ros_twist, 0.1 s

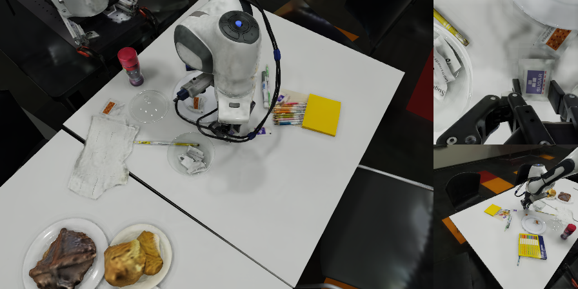R 673 -53 38, 2 -2 -100, 13 99 -1, 36. Camera 900 -372 716, -30 35 -89, 75 66 0

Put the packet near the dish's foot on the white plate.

twist: {linear: {x: 0.000, y: -0.003, z: 0.001}, angular: {x: 0.00, y: 0.00, z: 0.00}}
gripper: {position: 0.021}
